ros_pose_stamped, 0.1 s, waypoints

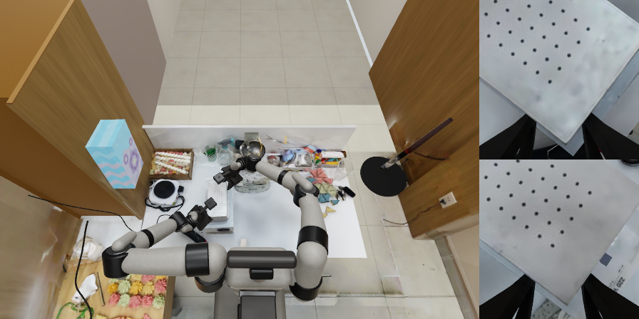R 428 134 162, -32 37 -87, 77 64 -1, 40. L 265 213 163, 32 -38 -87, -76 -65 0, 40. Camera -111 47 1346, 50 2 -86, 1 -100 -1
right_pose: {position: {x: 0.4281, y: 0.1339, z: 0.1622}, orientation: {x: -0.410, y: -0.876, z: -0.100, w: 0.232}}
right_gripper: {position: 0.0399}
left_pose: {position: {x: 0.2653, y: 0.2128, z: 0.1626}, orientation: {x: 0.877, y: -0.405, z: 0.234, w: 0.110}}
left_gripper: {position: 0.0398}

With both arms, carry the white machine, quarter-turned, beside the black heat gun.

right_pose: {position: {x: 0.4088, y: 0.1598, z: 0.1492}, orientation: {x: -0.362, y: -0.890, z: -0.100, w: 0.260}}
right_gripper: {position: 0.0380}
left_pose: {position: {x: 0.2992, y: 0.2045, z: 0.1628}, orientation: {x: 0.861, y: -0.417, z: 0.275, w: 0.097}}
left_gripper: {position: 0.0381}
